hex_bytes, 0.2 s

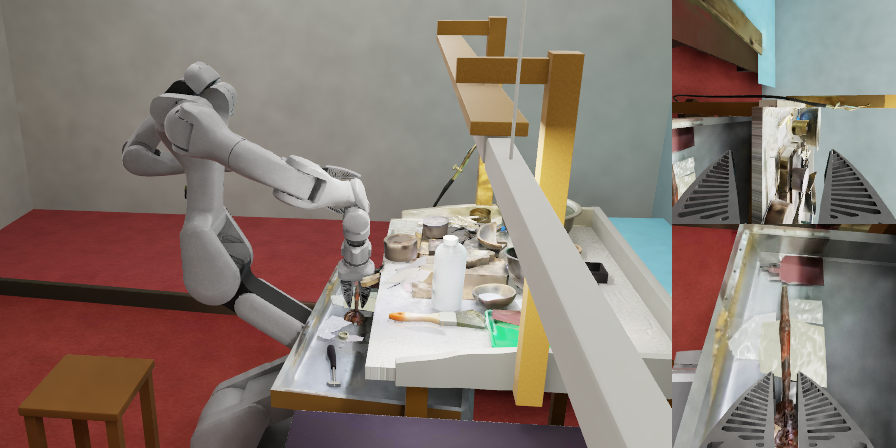R 59 910 1818, 2 95 32, 100 1 -7, 28. L 45 644 2029, 93 34 -10, 34 -94 -3, 119. Camera 938, 0 34 94, 100 0 0

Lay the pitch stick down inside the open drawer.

81080B7DF800800800C06800800800800800800028
